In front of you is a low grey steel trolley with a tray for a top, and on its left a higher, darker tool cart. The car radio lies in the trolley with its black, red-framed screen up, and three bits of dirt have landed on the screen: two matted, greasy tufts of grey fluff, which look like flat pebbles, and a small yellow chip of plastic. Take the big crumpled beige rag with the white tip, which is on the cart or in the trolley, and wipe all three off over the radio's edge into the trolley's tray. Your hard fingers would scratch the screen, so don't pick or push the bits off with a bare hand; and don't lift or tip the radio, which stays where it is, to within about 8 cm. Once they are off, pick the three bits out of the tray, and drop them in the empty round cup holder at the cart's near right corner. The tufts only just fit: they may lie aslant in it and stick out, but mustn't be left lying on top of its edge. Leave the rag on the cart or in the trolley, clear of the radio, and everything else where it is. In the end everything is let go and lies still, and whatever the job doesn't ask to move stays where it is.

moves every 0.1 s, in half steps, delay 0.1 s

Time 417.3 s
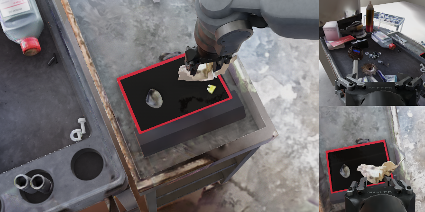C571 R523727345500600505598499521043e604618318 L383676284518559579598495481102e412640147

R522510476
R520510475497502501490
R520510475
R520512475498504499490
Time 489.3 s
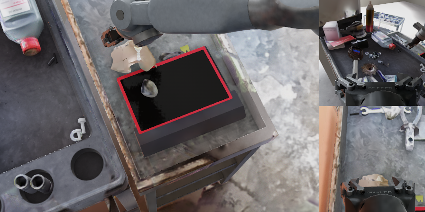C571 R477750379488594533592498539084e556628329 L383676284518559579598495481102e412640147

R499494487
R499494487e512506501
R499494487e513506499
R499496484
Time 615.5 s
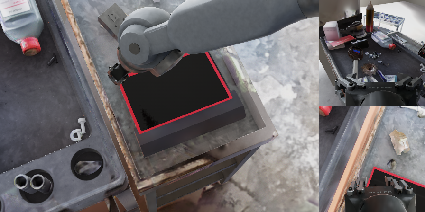C571 R478731347482596523572498569046e565605327 L383676284518559579598495481102e412640147

R505522518500510500500
R505522521500512500500
R508524520498512499500
R510526521499512497500e502536504
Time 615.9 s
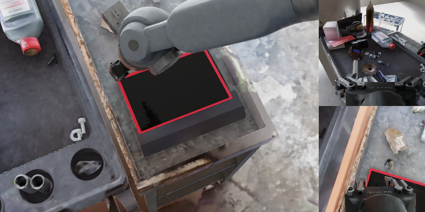C571 R478736351483596523578498563046e566611328 L383676284518559579598495481102e412640147

R508524520499510497500e505538503
R506524516498510499500
R507522522501512498500
R507524522501512498500
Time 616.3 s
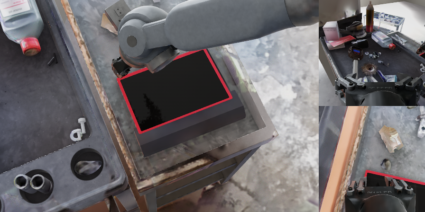C571 R480740355487596525582497556046e565617329 L383676284518559579598495481102e412640147

R505524518498510499500
R506524519498512499500
R508526520499512497500
R507526517499512497500
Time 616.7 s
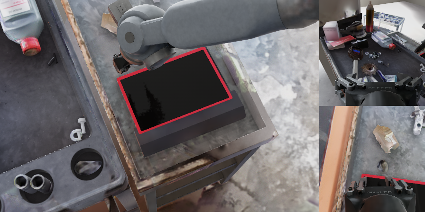C571 R481744358489596525586497550046e564620329 L383676284518559579598495481102e412640147

R507524517499510497500e497530501
R506514512501506498500e503524499
R505512511500506500505
R505514513500508500505
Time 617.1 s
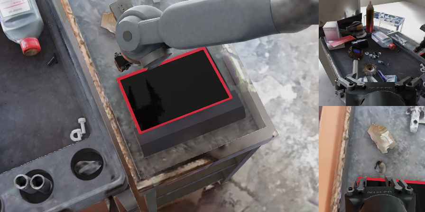C571 R482747361491596525589496546047e563624329 L383676284518559579598495481102e412640147

R505518513498508499500
R502516511499508497500
R502514511501506498500
R502512511500506500500
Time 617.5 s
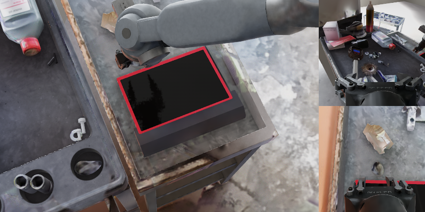C571 R482750363493596526591496541050e562627329 L383676284518559579598495481102e412640147

R503510509
R502510508500504500500
R501510506500504500500
R502510504498504499500
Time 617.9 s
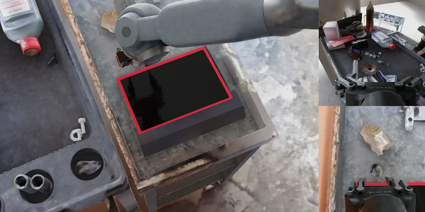C571 R483752365493596526592496539050e562628329 L383676284518559579598495481102e412640147

R503508507498504499500
R503508507501504498500
R503510507501506498500e501518498
R502510504e499518497
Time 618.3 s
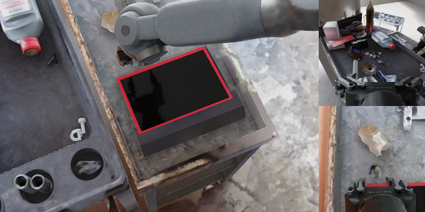C571 R483753366495596526593495536050e561630329 L383676284518559579598495481102e412640147

R501510506498504499500
R503508509
R503510507500504500500
R503510507
